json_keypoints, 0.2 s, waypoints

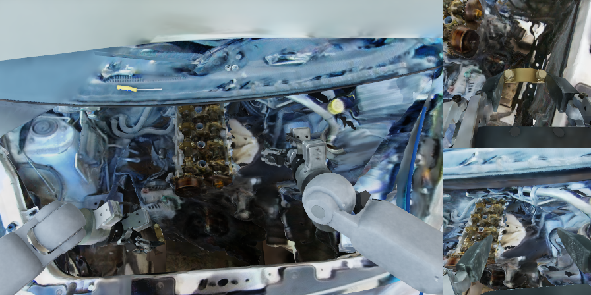R 546 -219 1116, 81 12 -58, 14 -99 -1, 88. L 356 119 991, 17 -53 -83, -95 -31 0, 54. Camera 49 -42 1960, 50 -2 -87, -7 -100 -1
{"right": {"points": [449.3, -233.4, 1185.4, 538.5, -165.4, 1116.6, 553.7, -272.5, 1115.4]}, "left": {"points": [335.3, 183.5, 1090.5, 320.8, 107.8, 991.4, 390.9, 130.8, 991.0]}}

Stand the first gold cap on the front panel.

{"left": {"points": [300.1, 201.0, 1095.2, 278.0, 131.4, 996.0, 333.6, 136.5, 995.7]}}
